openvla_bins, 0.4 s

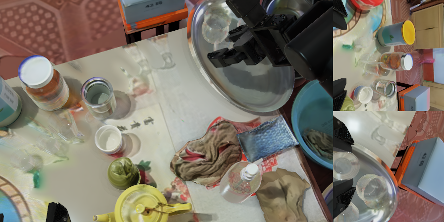R 131 -155 999, -42 -9 90, 68 -69 25, 47. L -255 173 756, -18 -52 83, 98 -20 9, 82. Camera 977, 0 -34 -94

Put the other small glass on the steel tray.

129 136 152 128 129 128 105 128 128 128 128 128 128 255
